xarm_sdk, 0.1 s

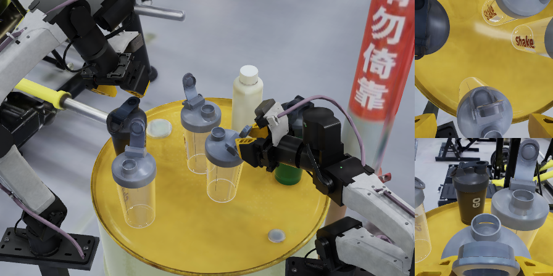R 171 -97 221, 46 86 -20, 88 -46 5, 32. L 181 148 310, 24 -30 -92, -25 -94 24, 59. Camera -702 -127 1043, 72 9 -69, 12 -99 0
right.set_servo_cartesian([171.0, -97.1, 221.1, 165.9, -78.2, 76.2])
right.set_gripper_position(290)
left.set_servo_cartesian([181.5, 147.8, 309.8, 165.2, -17.4, -10.3])
left.set_gripper_position(532)

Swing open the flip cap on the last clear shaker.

right.set_servo_cartesian([166.2, -96.0, 209.3, 181.5, -78.8, 62.4])
right.set_gripper_position(233)
left.set_servo_cartesian([181.3, 147.9, 310.0, 165.2, -17.5, -10.3])
left.set_gripper_position(538)
